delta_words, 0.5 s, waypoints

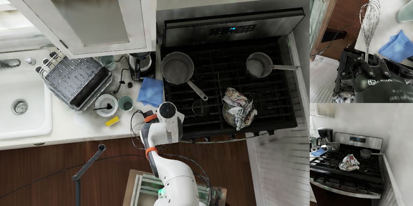R 57 1247 130, 0 100 0, -41 0 91, 44. Camera 1350, 0 98 17, 100 0 0

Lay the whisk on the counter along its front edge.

R down 60 away 2 tipaway 1 cw 1 tipright 3 close 1
